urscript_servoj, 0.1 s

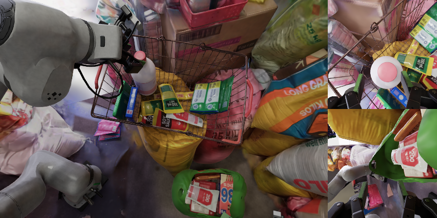R joints -7 -39 -35 -153 31 85 -39, 255 -306 361, 2 89 -46, 9 -46 -88, 58. L joints 13 -42 -14 -115 -12 114 19, 443 221 681, 65 -5 -76, -25 -96 -15, 69. Camera 184 -80 1122, 34 25 -91, 59 -81 0
servoj([-0.1263, -0.6768, -0.6105, -2.6700, 0.5468, 1.4762, -0.6803]) # right
rq_move(91) # right
servoj([0.2223, -0.7319, -0.2457, -2.0055, -0.2152, 1.9981, 0.3382]) # left
rq_move(62) # left

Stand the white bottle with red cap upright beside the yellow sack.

servoj([-0.0879, -0.7075, -0.5243, -2.5918, 0.5712, 1.4436, -0.6166]) # right
rq_move(9) # right
servoj([0.2076, -0.7377, -0.2476, -2.0650, -0.2422, 2.0719, 0.3374]) # left
rq_move(63) # left
